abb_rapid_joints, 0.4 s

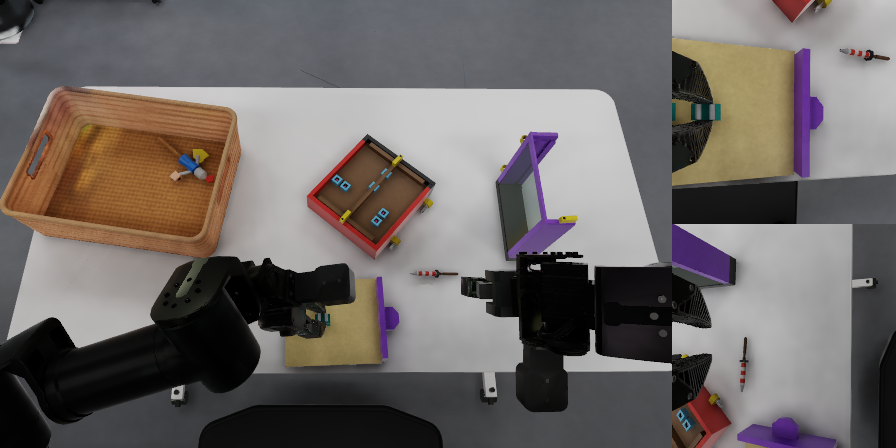R joints -103 -77 120 -135 46 -23 61, 354 -242 157, 34 1 -94, -4 100 0, 25. L joints -33 32 -65 -126 -14 76 -57, 318 8 46, 3 -38 -92, -100 -6 -1, 15. Camera 146 -6 872, 39 -1 -92, 2 -100 2
T_ROB_R: MoveAbsJ [-103.4,-77.3,119.8,-135.3,45.6,-22.5,60.8], vmax, fine, tool0;
T_ROB_R: g_MoveTo 24.9;
T_ROB_L: MoveAbsJ [-33.1,31.9,-64.9,-126.5,-13.9,76.0,-57.3], vmax, fine, tool0;
T_ROB_L: g_MoveTo 15.1;

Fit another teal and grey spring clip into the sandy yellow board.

T_ROB_R: g_MoveTo 25.1;
T_ROB_L: MoveAbsJ [-32.3,31.9,-64.7,-125.3,-13.8,74.5,-56.6], vmax, fine, tool0;
T_ROB_L: g_MoveTo 0.0;
